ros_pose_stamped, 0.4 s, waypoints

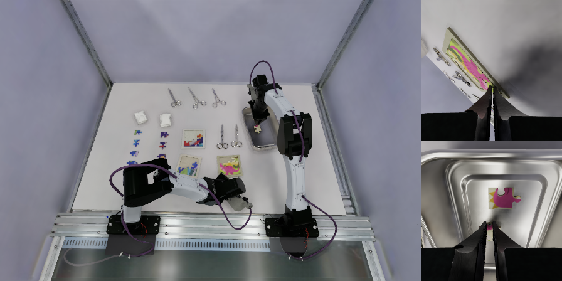R 484 -210 27, 25 5 -97, 22 -98 0, 6. L 205 -48 14, 58 -33 -74, -50 57 -65, 0. Camera -176 0 942, 52 1 -86, 2 -100 0
right_pose: {position: {x: 0.4842, y: -0.2099, z: 0.0271}, orientation: {x: -0.985, y: -0.111, z: -0.130, w: 0.012}}
right_gripper: {position: 0.0063}
left_pose: {position: {x: 0.2049, y: -0.0482, z: 0.0143}, orientation: {x: -0.363, y: 0.859, z: -0.285, w: 0.220}}
left_gripper: {position: 0.0000}

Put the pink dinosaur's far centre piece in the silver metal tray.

right_pose: {position: {x: 0.4861, y: -0.2101, z: 0.0410}, orientation: {x: -0.983, y: -0.111, z: -0.144, w: 0.012}}
right_gripper: {position: 0.0217}
left_pose: {position: {x: 0.2019, y: -0.0456, z: 0.0086}, orientation: {x: -0.361, y: 0.866, z: -0.274, w: 0.211}}
